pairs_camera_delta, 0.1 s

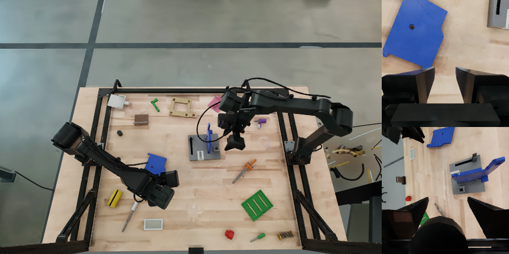R 144 57 926, -38 68 63, 5 -67 74, 80. L -123 216 941, 22 11 97, 96 -20 -20, 30. Camera 1027, 1 -42 -91

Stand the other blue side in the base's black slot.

R: position x=+0 y=+0 z=+0 rotation rx=+0.0 ry=-0.1 rz=+0.0 | L: position x=-5 y=+1 z=-2 rotation rx=+1.8 ry=-0.1 rz=+2.3 grip=+1
